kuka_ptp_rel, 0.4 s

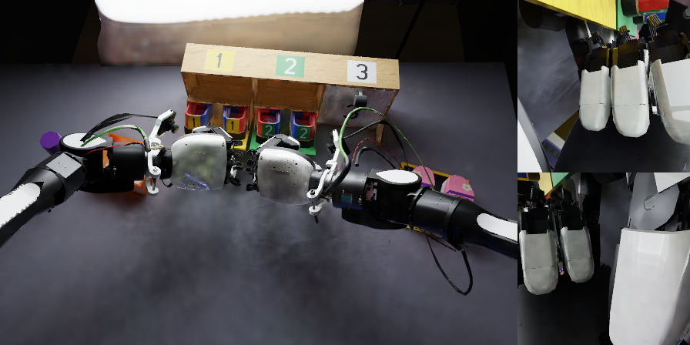R joints -32 -82 74 -62 22 -69, 494 10 48, 26 11 -96, -4 -99 -12, 35, tips 39 101 68, 43 42 74, 22 73 5, 37 71 -9, 48 71 -25. L joints 42 -72 96 70 -64 56, 505 139 46, 4 -13 -99, -9 -99 12, 37, tips 44 -103 71, 44 -39 74, 22 -72 11, 34 -72 -3, 47 -70 -18. Camera 173 51 726, 40 1 -92, 2 -100 0

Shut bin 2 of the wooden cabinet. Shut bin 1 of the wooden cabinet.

R: PTP_REL {A1 0.09, A2 0.04, A3 -0.16, A4 -0.20, A5 -0.23, A6 -0.31}
R: GRIP(7.6)
R: SET_thumb({thumb_x 0.5, thumb_y -7.9, thumb_z -1.8})
R: SET_index({index_x -0.1, index_y 6.6, index_z -2.0})
L: PTP_REL {A1 -0.27, A2 0.05, A3 -0.07, A4 0.22, A5 0.13, A6 -0.33}
L: GRIP(8.6)
L: SET_thumb({thumb_x 0.5, thumb_y 9.7, thumb_z -2.3})
L: SET_index({index_x 0.2, index_y -7.2, index_z -2.3})
